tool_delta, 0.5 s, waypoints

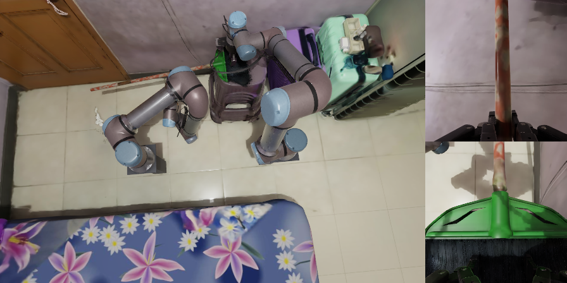R 102 1178 704, -1 100 1, -8 -1 100, 61. L -236 1278 676, 8 -28 96, 17 95 26, 21. Camera 1824, 0 98 20, 100 0 0

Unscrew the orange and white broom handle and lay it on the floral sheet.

R500500501501500500499 L497503497458500491479
